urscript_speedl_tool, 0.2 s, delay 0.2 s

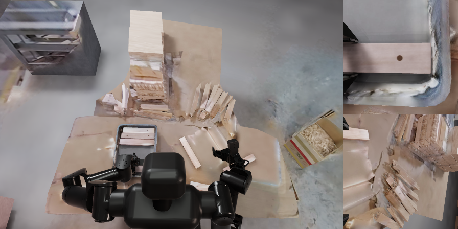R 302 1168 444, -23 56 80, 96 1 27, 107. L -234 1402 360, 1 100 0, -5 0 -100, 42. Camera 1428, 1 88 48, 100 -1 0

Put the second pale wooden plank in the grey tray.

speedl(in_tool([0.000, 0.000, 0.000, 0.00, 0.00, 0.00]), a=5) # right
rq_move(0) # right
speedl(in_tool([0.003, 0.006, 0.000, -0.03, -0.01, -0.03]), a=5) # left
rq_move(124) # left
